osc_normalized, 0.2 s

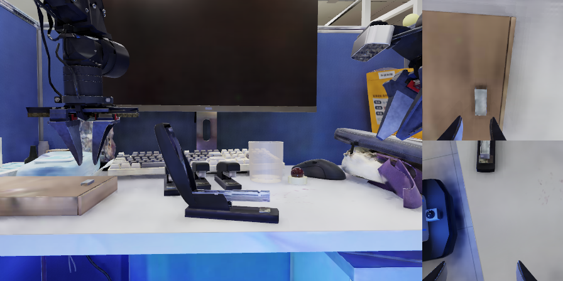R 306 -225 116, 9 56 -82, 98 -18 -2, 55. L 423 201 70, 8 0 -100, 9 -100 1, 23. Camera -32 -5 117, 100 1 -4, 1 -100 0

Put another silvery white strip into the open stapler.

[0.000, 0.000, 0.000, 0.000, 0.000, 0.000, -0.28, -0.003, -0.001, -0.055, 0.016, 0.006, 0.001, 0.46]
